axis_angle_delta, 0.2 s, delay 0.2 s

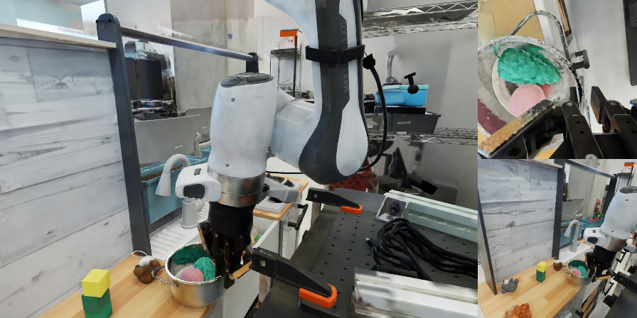R 448 81 58, 16 -5 -99, -97 18 -17, 19. Camera 209 417 382, 51 -82 -25, -85 -53 0

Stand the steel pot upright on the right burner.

position: 0.3 0.2 -0.4; rotation: 0.34 -0.94 -0.08 0.3; gripper: 0.0
